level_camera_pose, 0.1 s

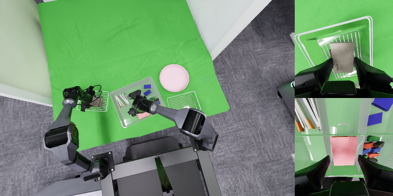R -35 826 114, 0 100 0, 91 0 40, 80. L -368 854 175, -1 100 1, 27 -1 96, 59. Camera 884, 0 97 22, 100 0 0
R491707278500600500591500540080 L408714294499600501527499596059

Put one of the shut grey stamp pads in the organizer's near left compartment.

R498701279500600500593500538079 L412706292500600500530500595049
